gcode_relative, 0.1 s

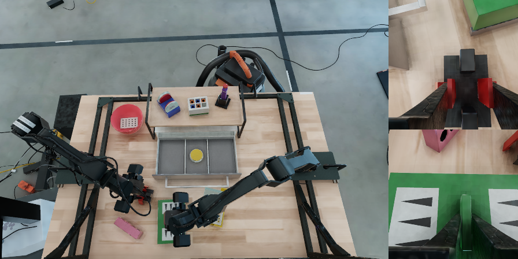R -220 100 65, -2 61 -79, 100 3 1, 9. L -109 233 60, -12 -46 -88, -97 24 1, 37. Camera -291 -10 1029, 43 2 -90, -2 -100 -3

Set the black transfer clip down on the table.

T1 G91 G1 X-0.3 Y-0.6 Z-0.3 A0.0 B0.0 C0.0 S21.6
T2 G91 G1 X0.0 Y0.0 Z0.0 A0.0 B0.0 C0.0 S65.7
